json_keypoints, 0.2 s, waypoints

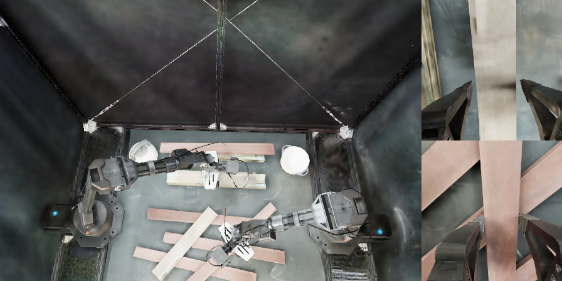R -89 -59 27, -18 19 -97, 73 68 0, 41. L 180 4 58, 0 -25 -97, -100 0 0, 61. Camera -190 11 1251, 41 1 -91, 3 -100 0
{"right": {"points": [-67.8, -81.6, 142.7, -111.7, -80.2, 27.0, -67.2, -38.4, 26.7]}, "left": {"points": [178.9, 34.0, 174.6, 139.0, 3.7, 58.3, 220.0, 3.8, 58.6]}}

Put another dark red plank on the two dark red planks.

{"right": {"points": [-67.7, -81.3, 142.8, -107.1, -75.8, 27.0, -71.9, -42.8, 26.7]}, "left": {"points": [179.4, 33.7, 174.8, 138.2, 3.8, 58.5, 221.0, 3.4, 58.8]}}
